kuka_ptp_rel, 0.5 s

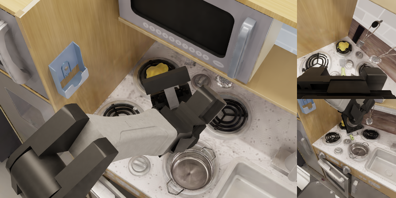R joints -16 105 59 -8 -39 -57, 423 -36 83, 60 49 -63, 73 -65 20, 34. Camera 17 -231 920, 42 29 -86, 56 -83 0

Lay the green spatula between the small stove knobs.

PTP_REL {A1 0.24, A2 0.90, A3 0.63, A4 -0.09, A5 -0.02, A6 0.00}
GRIP(33.5)
